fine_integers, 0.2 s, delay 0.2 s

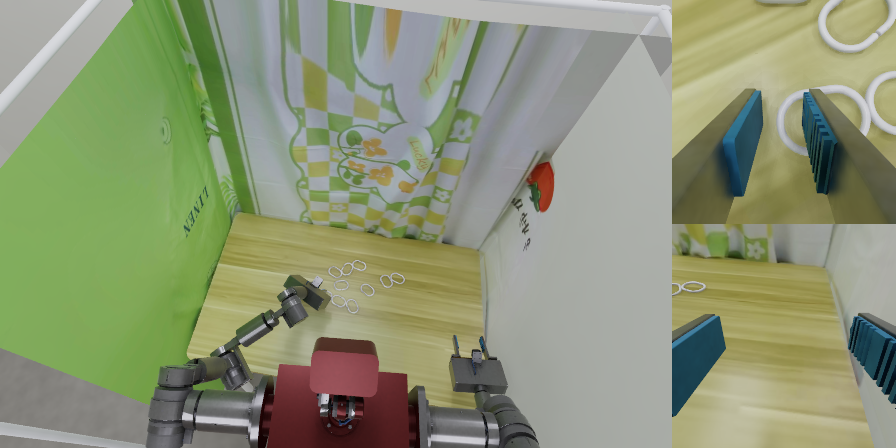R 286 -397 115, 93 -1 -37, 1 -100 5, 74. L 465 92 16, 44 -28 -85, -54 -84 0, 23. Camera -97 14 1341, 54 3 -84, 7 -100 1
28614,-39650,11471,25726,483,17379,7400,46489,9240,1580,27741,-8070,7763,2290

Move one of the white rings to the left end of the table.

28622,-39650,11478,25724,483,17383,7400,46379,9299,1579,27773,-8084,7699,1560
